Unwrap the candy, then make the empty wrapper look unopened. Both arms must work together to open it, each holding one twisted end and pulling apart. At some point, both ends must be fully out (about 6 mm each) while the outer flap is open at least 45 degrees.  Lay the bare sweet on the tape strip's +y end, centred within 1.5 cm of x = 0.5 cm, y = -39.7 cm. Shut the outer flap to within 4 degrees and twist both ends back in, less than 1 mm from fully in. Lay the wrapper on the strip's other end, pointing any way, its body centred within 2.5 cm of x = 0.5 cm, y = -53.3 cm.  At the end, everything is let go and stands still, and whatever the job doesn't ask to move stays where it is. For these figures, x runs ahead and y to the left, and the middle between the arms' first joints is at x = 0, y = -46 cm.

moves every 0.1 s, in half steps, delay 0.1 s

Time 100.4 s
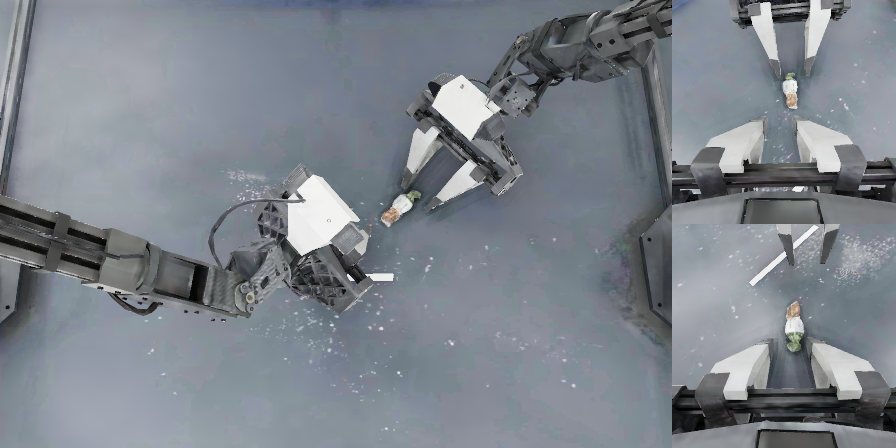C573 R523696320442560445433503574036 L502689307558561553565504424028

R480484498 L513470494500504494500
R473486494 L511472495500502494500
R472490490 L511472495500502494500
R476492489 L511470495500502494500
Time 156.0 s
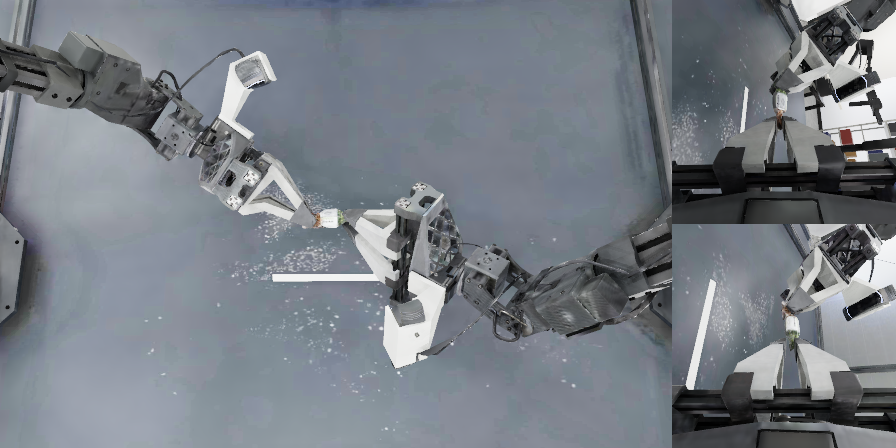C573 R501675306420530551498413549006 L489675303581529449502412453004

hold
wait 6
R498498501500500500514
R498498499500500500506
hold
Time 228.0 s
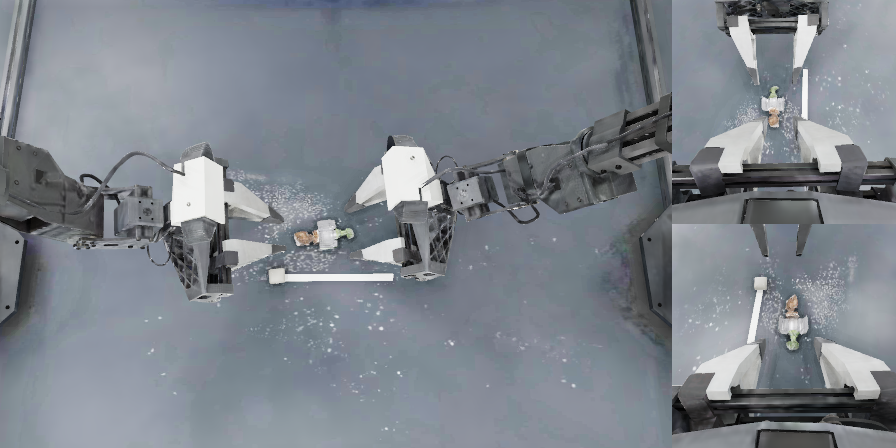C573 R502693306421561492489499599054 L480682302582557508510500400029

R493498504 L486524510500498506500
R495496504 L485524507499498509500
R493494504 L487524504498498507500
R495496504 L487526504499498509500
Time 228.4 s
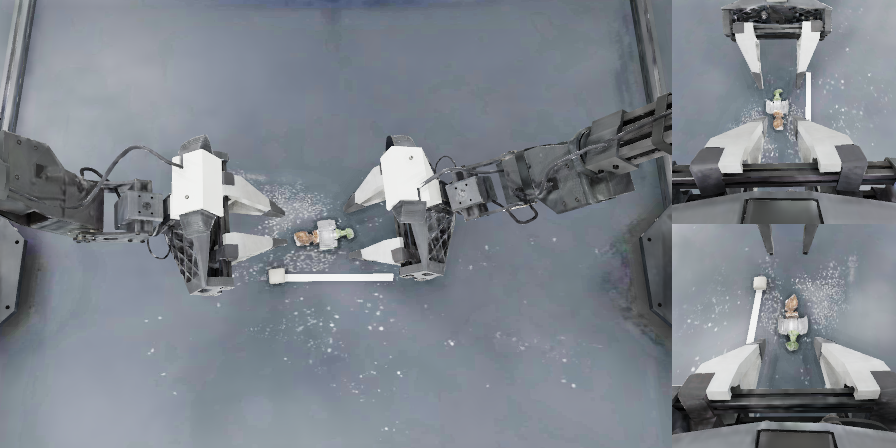C573 R502693306421561492489499599054 L480682303582557508510500400029

R495496504 L487524504499498509500
R494496502 L487524504500498508500
R495496504 L489522503500498506500
R495496504 L490520503
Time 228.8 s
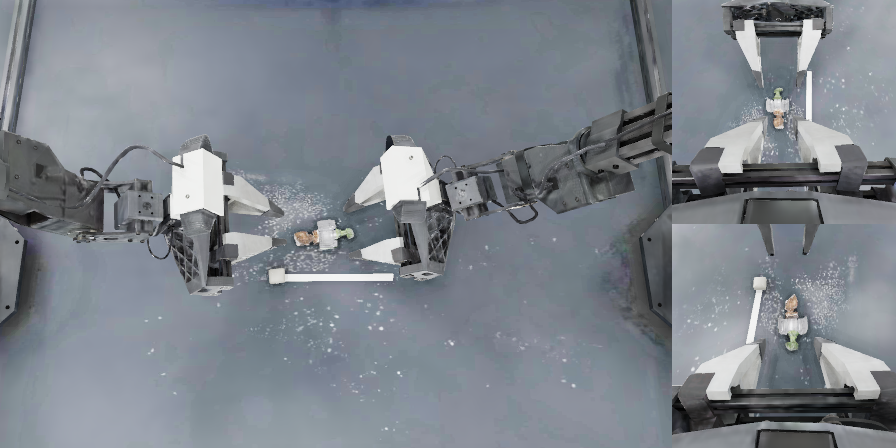C573 R502693306421561492489499599054 L480682303581557509511500401029

R495496504 L488522502500500506500
R495496504 L488522502500500506500
R495496504 L488522502500500506500
R497498503 L488524502498500507500
L488524502498500507500
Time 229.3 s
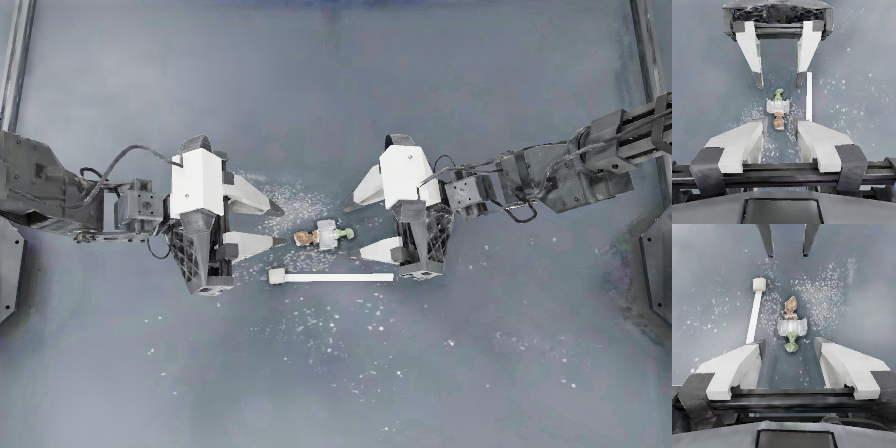C573 R502693307421560492489499599054 L480682303582557508510500401028

L486524502500500508500
L487524504500498508500
L487524504500498508500
L486524502498500507500
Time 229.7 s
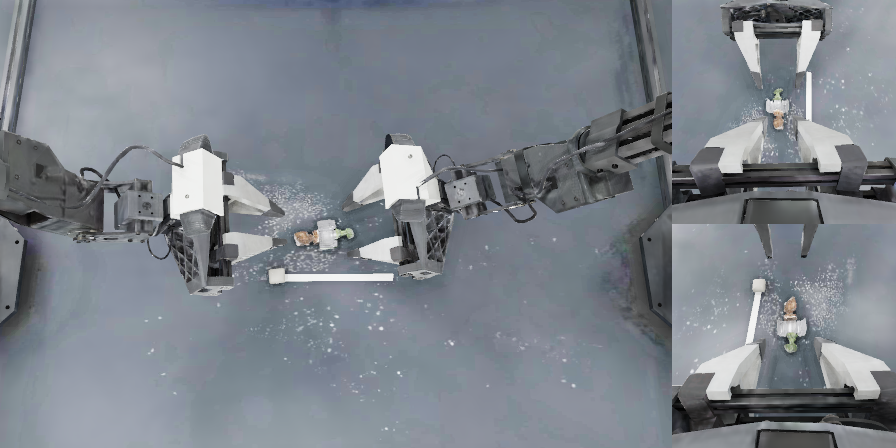C573 R502693307420560492490499599054 L480682303582557509511500401028

L488522502500500506500
L488524502500500506500
L487526504499498509500
L486524502500500508500
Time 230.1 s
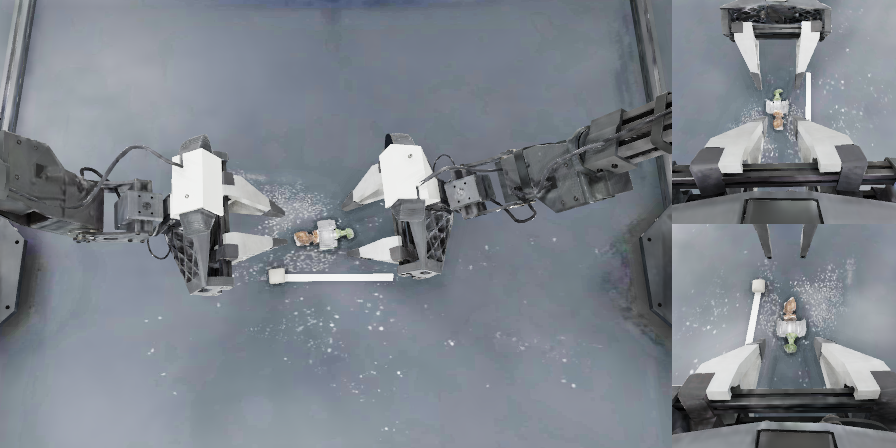C573 R502693307420560492490499599054 L480682303582557508510500401028

L487524504499500509500
L487524504500500506500
L487522504500498506500
L489522503500498506500
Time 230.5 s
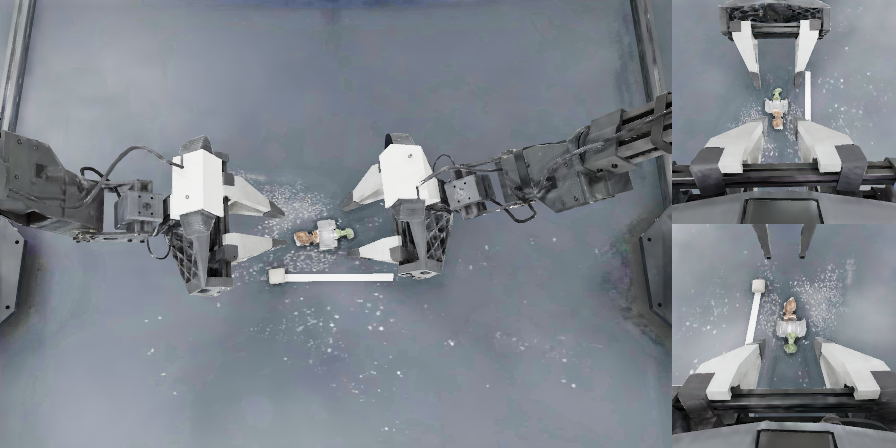C573 R502693307420560492490499599054 L480682303582557508510500400028

L487524504499498509500
L486524502500500508500
L486524502500500508500
L488522502500500506500
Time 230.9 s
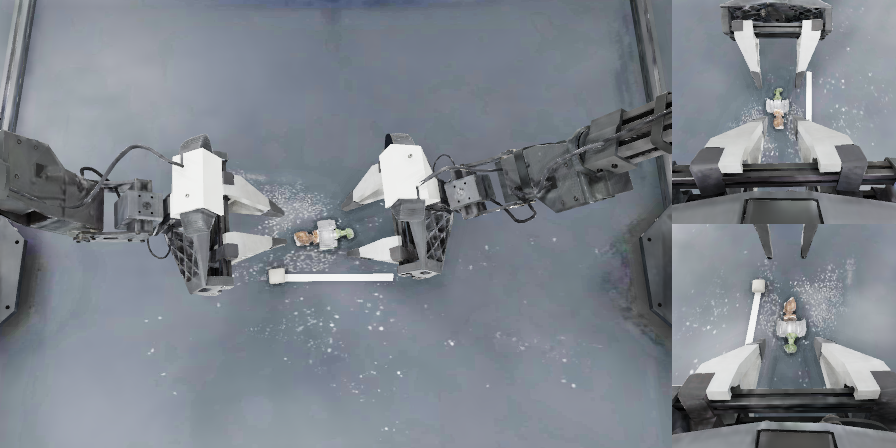C573 R502693307420560492490499599054 L480682303582557508510500401028

L488522502500500506500
R487504498 L488522502500500506500
R475508499 L486524502499498509500
R478508496 L486524502500500508500
R479508494 L488522502500500506500
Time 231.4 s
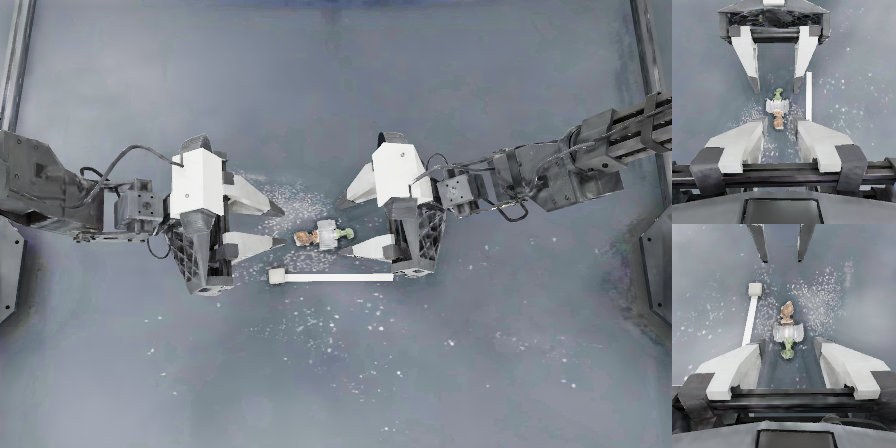C573 R499694308420560493491499600054 L480682303581557508510499401028

R481510491 L488522502500500506500
R480508489 L488522502500500506500
R481508487 L486524502500500506500
R485506486 L486524502500500506500
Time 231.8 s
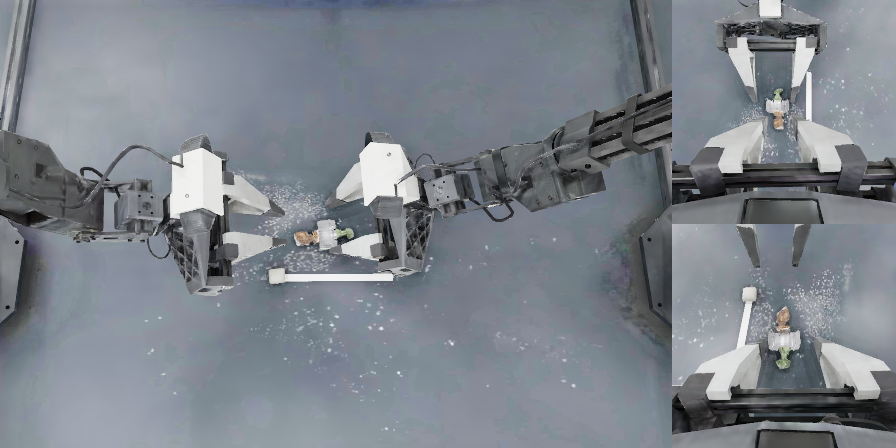C573 R496695308420560493491499600054 L480682303582557508510500401028

R485506486 L486524502499498509500
R484506488 L486526502499498509500
R486506488 L486524502499498509500
R492504488 L488524502500500506500
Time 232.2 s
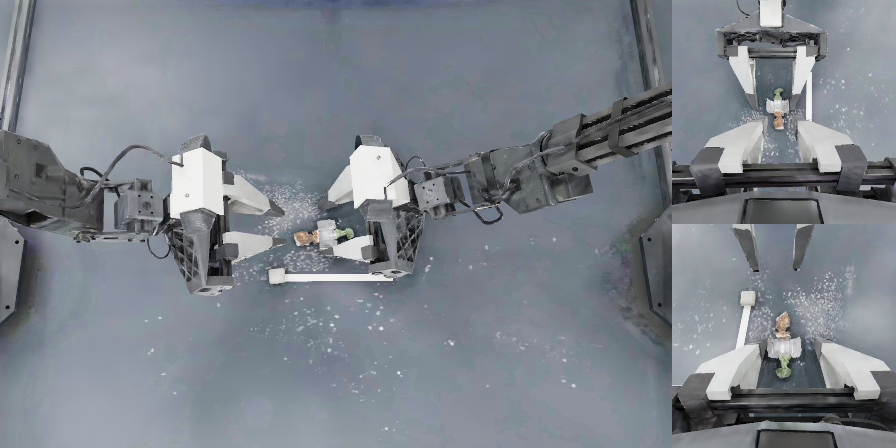C573 R494697308420560493491499600054 L480682303582557508511499401028

R497500489 L488522502500500506500
R497498489 L487524500500500508500
R497496489 L486524502500500508500
R498500488 L486524502500500508500
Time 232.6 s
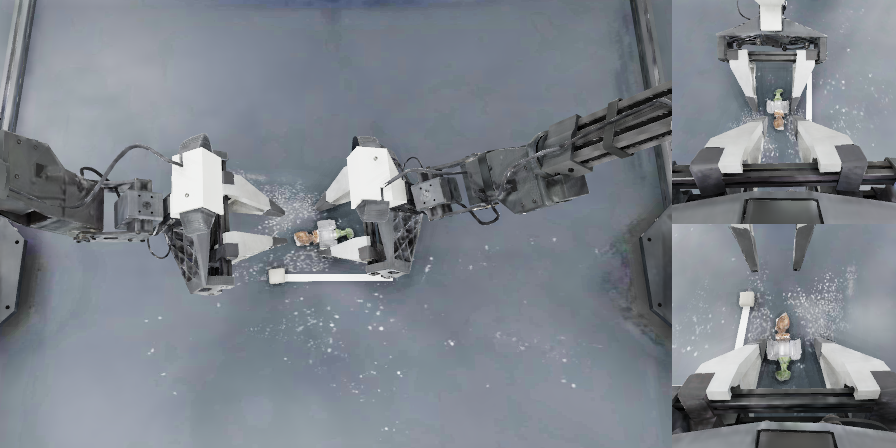C573 R493697308420560493491499600054 L480682303582557508511499401028

R498500488 L486524502500500508500
R498500488 L488524502500500506500
R498498488 L488524502500500506500
R498498488 L488522502500500506500
R499498490 L486526502499500509500
R498498492 L487524500499500509500
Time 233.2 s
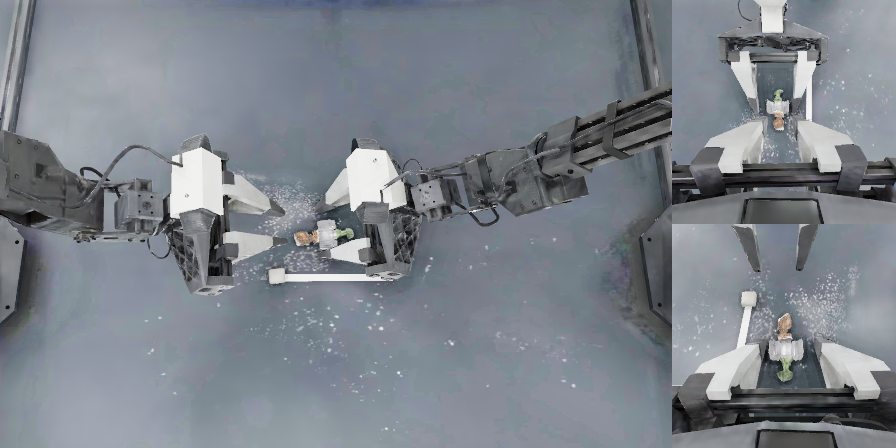C573 R493697308420560493491499600054 L480682303582557508510500401028

R498498494 L486524502499500509500
R498498494 L487524504498498507500
R500498494 L489522503500498506500
R500498494 L489522503500498506500
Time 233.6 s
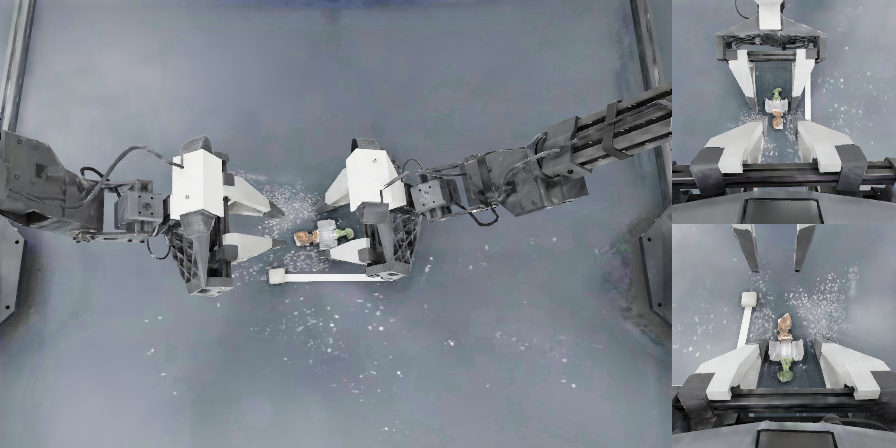C573 R493697308420560493491499600054 L480682303582557508510499400028

R500498492 L487524504500498508500
R500498494 L488524502500500508500
R500498494 L488524502500500506500
R500498494 L488522502500500506500
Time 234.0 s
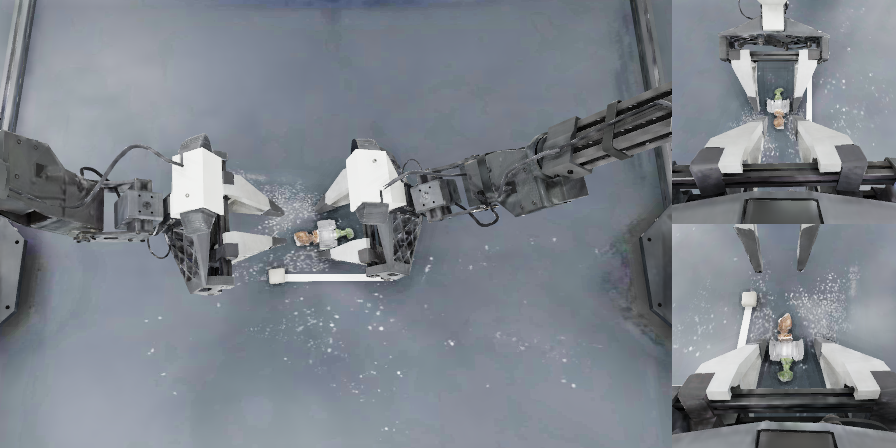C573 R493697307420560493491499600054 L480682303582557508511500401028

R498498494 L488524502500500506500
R500498494 L486524502499500509500
R498498494 L488522502499500509500
R499498498 L486524502499500509500
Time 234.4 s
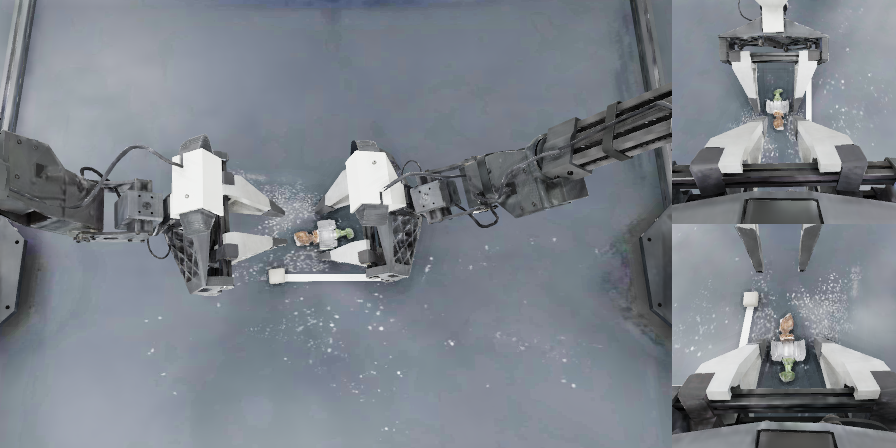C573 R493697307420560493490499600054 L480682303581558508510500400028

L489522503500498506500
L489520505
R499498498 L489522503500498506500
R499498498 L488522502500500506500
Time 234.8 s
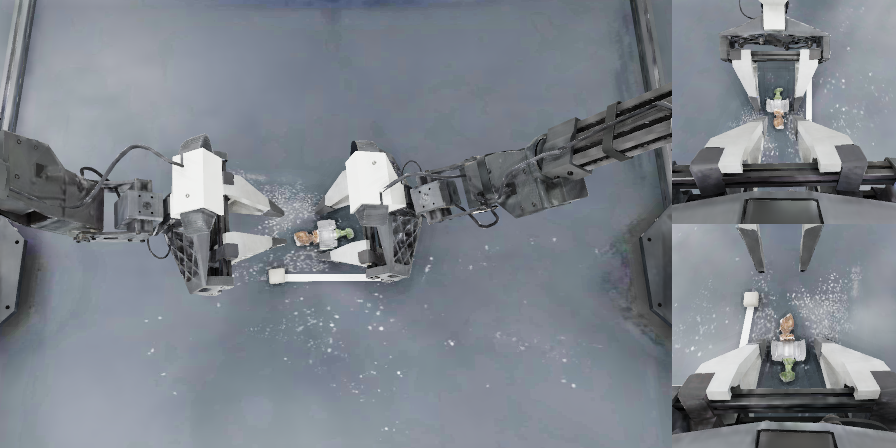C573 R493697307420560493490499600054 L480682303581557508511499401028

L487522500500500506500
R499498498 L488522502500500506500
R499500498 L488522502500500506500
R499498498 L486524502500500508500
R499498498 L486524502500500508500
L487524500500500508500
R499498498 L487524500500500506500
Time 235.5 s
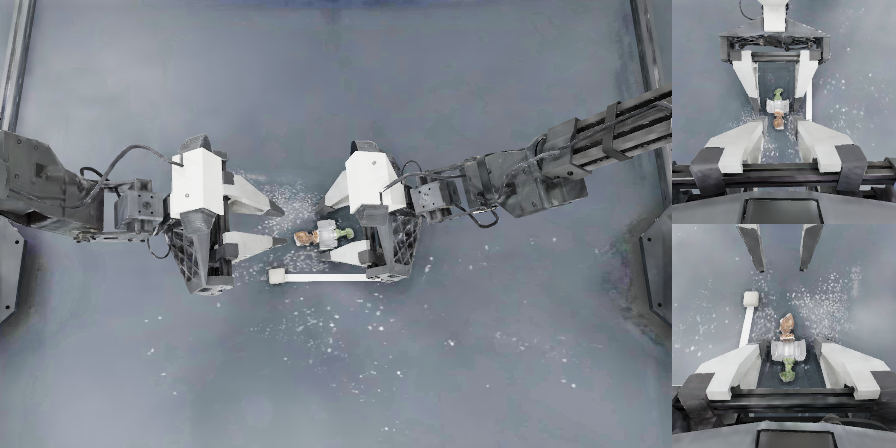C573 R493697307420560493490499600054 L480682303582557508511500401028

R499500498 L488524502500500506500
L488524502498500507500
R499498498 L485526500499500509500
R499496496 L486526502499500509500
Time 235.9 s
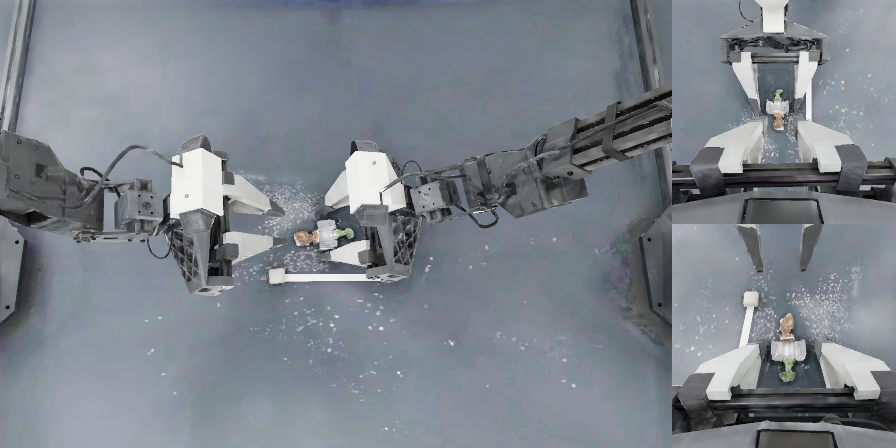C573 R493697307420560493490499600054 L480682303582557508510500400028

R499498498 L486524502500498508500
R499498498 L486524502500498508500
R499498498 L486524502499498509500
R499498496 L488524502499500509500
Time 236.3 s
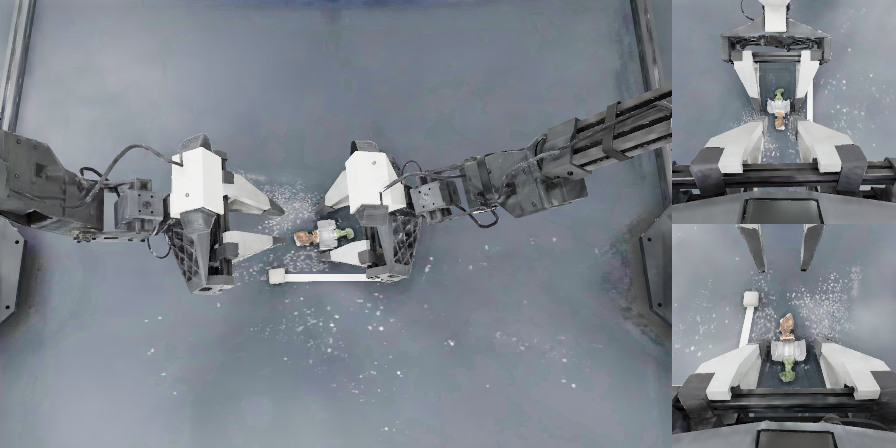C573 R493697307420560493490499600054 L480682304582557509511500401028

L487522500500500506500
L489522499
L490520501
L487522500500500506500
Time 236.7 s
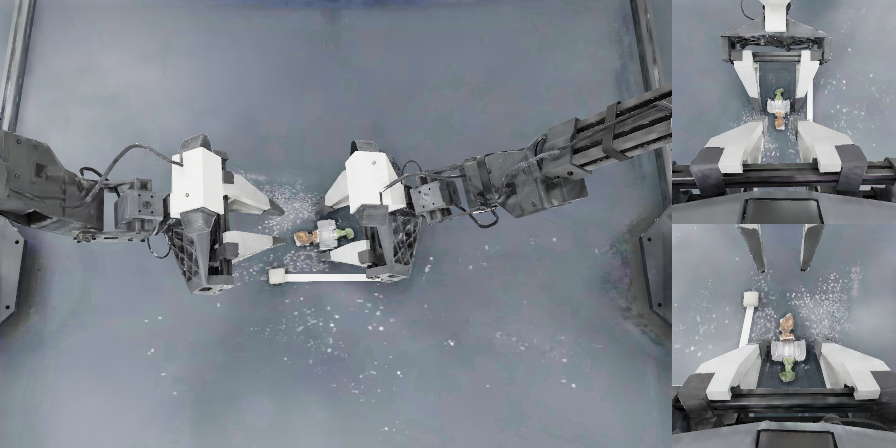C573 R493697307420560493490499600054 L480682304582557509511500401028

L487524500499502509500
L487524500499502509500
L486524502500500508500
L489522503500498506500
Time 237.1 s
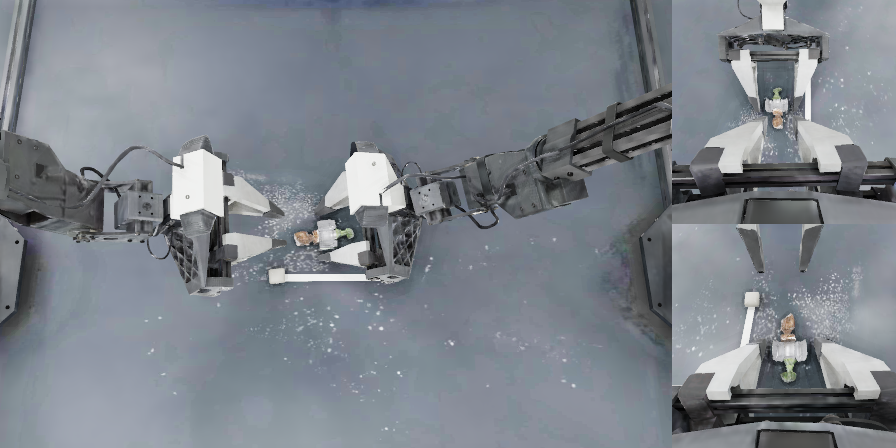C573 R493697307420560493490499600054 L480682303581558508510500400028

L489522503500498506500
L488520502500500506500
L488522502500500506500
L488522502500500506500
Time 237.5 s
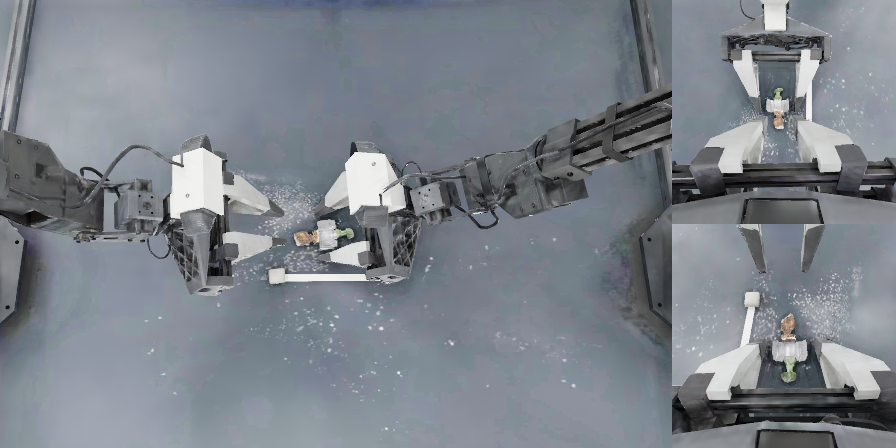C573 R493697307420560493490499600054 L480682303581557508510499401028

R500498500500500500494 L488522502500500506500
R499496498500500500494 L488524502500500506500
R499496498500500500488 L488524502500500506500
R500494500500500500490 L486524502500500508500
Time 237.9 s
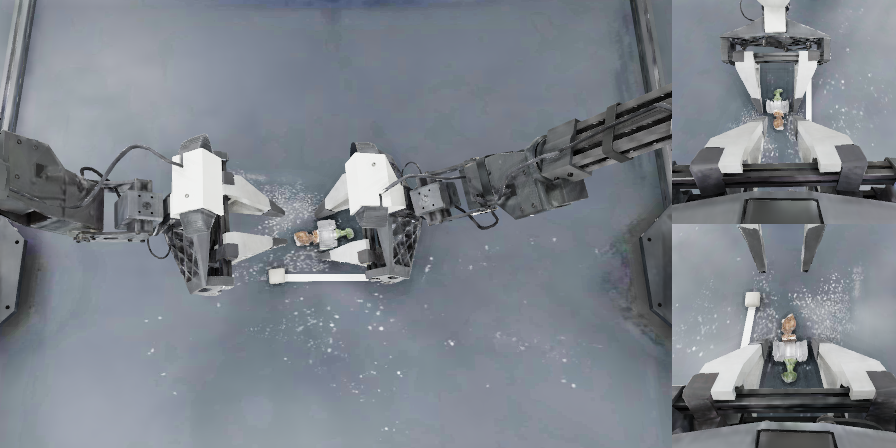C573 R493697306420560492490499599047 L480682303582557508510500401028

R501492502500500500488 L486526502499500509500
R501490502500500500492 L488524502499500509500
R499488502500500500491 L486522502500498506500
R499488502500502500493 L487524504500498506500
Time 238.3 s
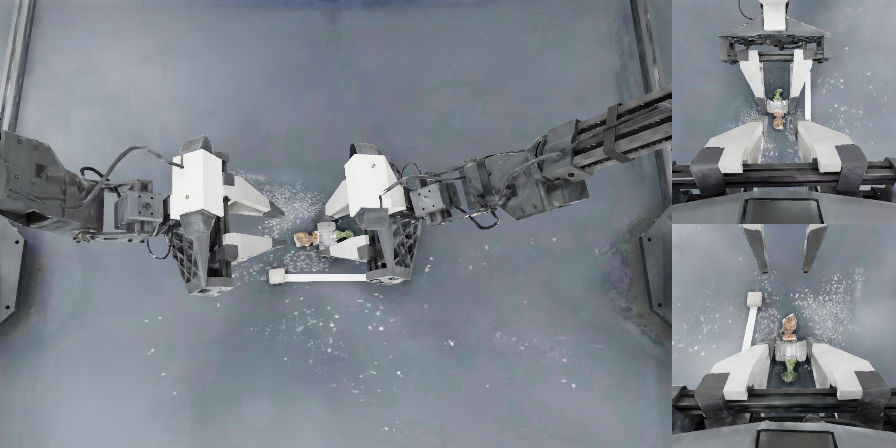C573 R493697306421561492489499599033 L480682303582557508510500400028

R499488504500502500494 L489522503500498506500
R499488502 L486524502500500508500
R499490502 L486526502499500509500
R499490502 L486524502500500508500
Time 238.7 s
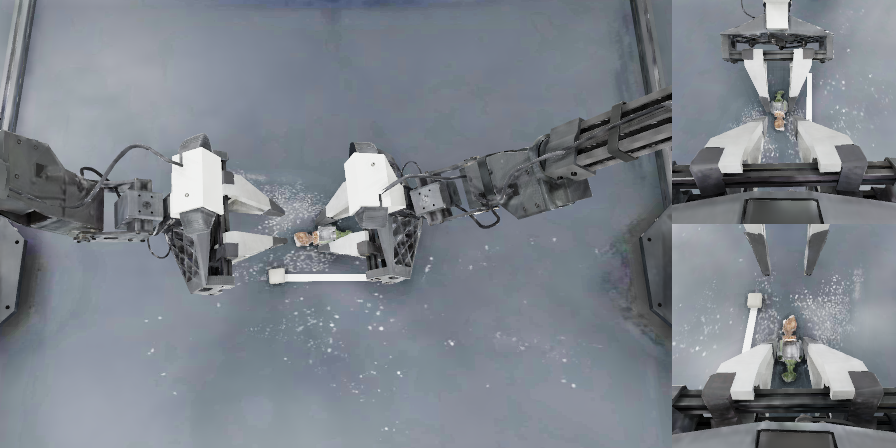C573 R493696306421561492489499599028 L480682303582557508510500401028

R498490501 L486524502500500508500
R497490503 L488524502498500507500
R499490502 L488524502500500508500
R497490503 L489524503500498508500
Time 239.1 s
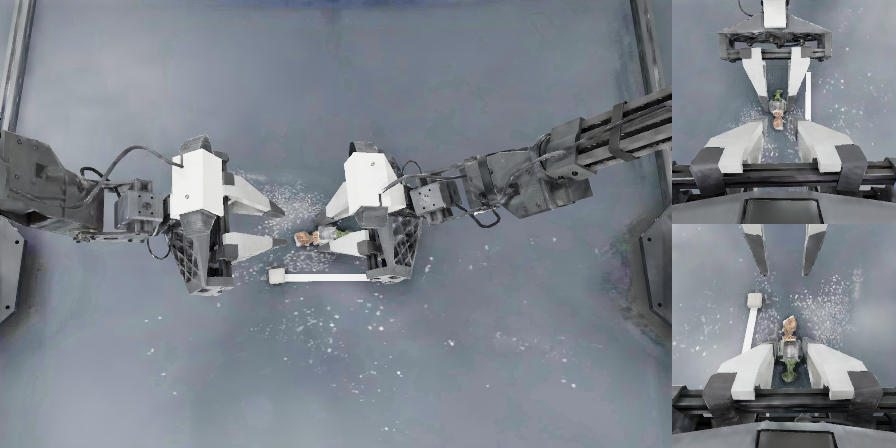C573 R493696306421561492489499599028 L480682303582557508510500400028

R499490502 L487524504500498508500
R499490502 L488522502498500507500
R499490502 L488522502498500507500
R499492502 L488522502500500506500
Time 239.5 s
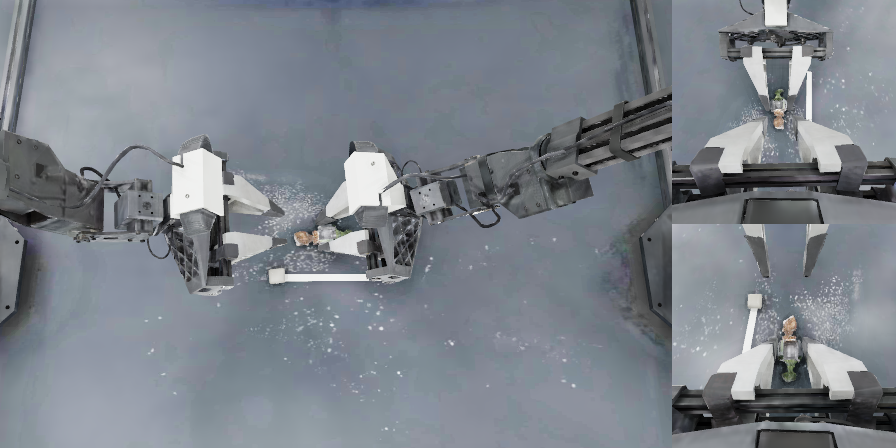C573 R493696306421561492489499599028 L480682303582557508510500400028

R498494501 L487522504500498506500
R499496502 L489522503500498506500
R499496502 L487524504500500506500
R498496501 L488524502500500508500
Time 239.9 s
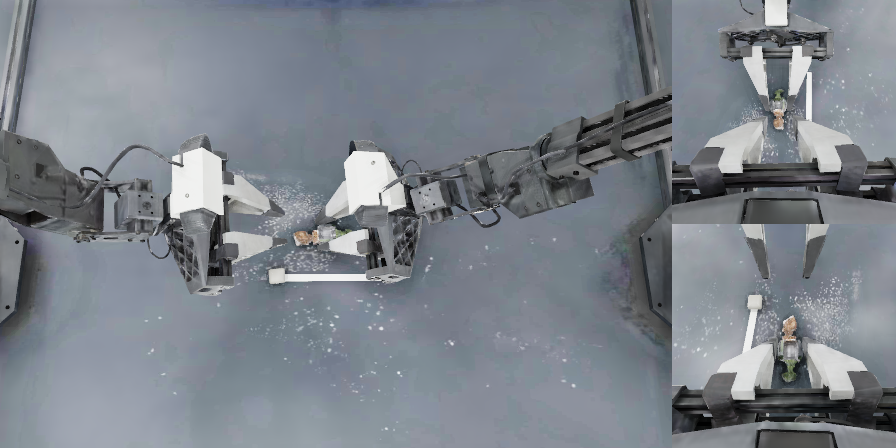C573 R493695306421561492489499599028 L480682303582557508510500401028

R499496502 L486524502500500508500
R499496502 L487524504499498509500
R500496500 L486524502498498507500
L488522502500500506500
